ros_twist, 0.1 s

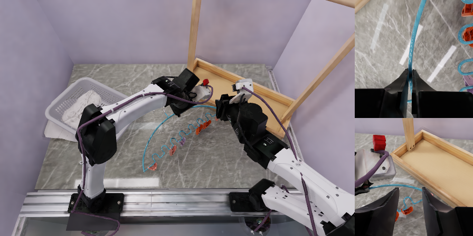R 308 -166 260, 97 19 -17, 19 -98 -5, 35. L 345 -17 139, 38 -30 -88, -86 -46 -22, 6. Camera -123 11 850, 52 -2 -86, -1 -100 2

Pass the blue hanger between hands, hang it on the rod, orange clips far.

right_twist: {linear: {x: -0.050, y: 0.130, z: 0.006}, angular: {x: 0.08, y: -0.14, z: -0.01}}
right_gripper: {position: 0.036}
left_twist: {linear: {x: 0.058, y: 0.032, z: 0.057}, angular: {x: 0.00, y: -0.14, z: 0.43}}
left_gripper: {position: 0.000}
